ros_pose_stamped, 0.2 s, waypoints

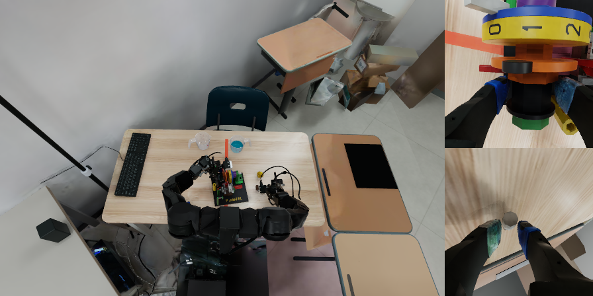R 313 -304 23, 48 -38 -79, 88 17 45, 16. L 330 26 92, 7 -42 -90, -98 -19 2, 44. Camera -172 31 1268, 50 0 -87, 3 -100 2
right_pose: {position: {x: 0.3135, y: -0.3044, z: 0.0234}, orientation: {x: 0.645, y: 0.693, z: 0.026, w: 0.322}}
right_gripper: {position: 0.0156}
left_pose: {position: {x: 0.3296, y: 0.0260, z: 0.0923}, orientation: {x: 0.755, y: -0.618, z: 0.165, w: 0.145}}
left_gripper: {position: 0.0439}

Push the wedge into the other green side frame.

right_pose: {position: {x: 0.3155, y: -0.3013, z: 0.0618}, orientation: {x: 0.653, y: 0.689, z: 0.035, w: 0.312}}
right_gripper: {position: 0.0000}
left_pose: {position: {x: 0.3297, y: 0.0260, z: 0.0923}, orientation: {x: 0.755, y: -0.618, z: 0.165, w: 0.145}}
left_gripper: {position: 0.0000}
